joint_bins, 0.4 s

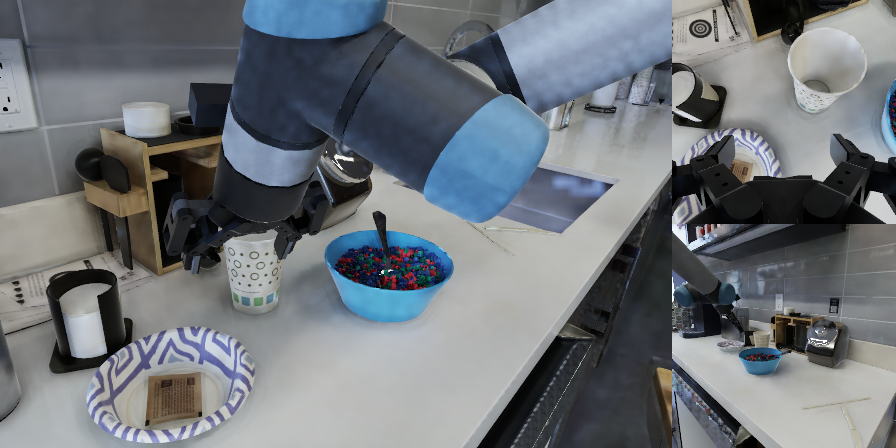R joints -172 -77 109 -147 -110 40, 605 131 129, 44 -29 -85, -59 -81 -3, 85. Camera 347 470 356, 37 -84 -40, -90 -43 6

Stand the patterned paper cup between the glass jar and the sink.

118 136 142 80 129 107 255
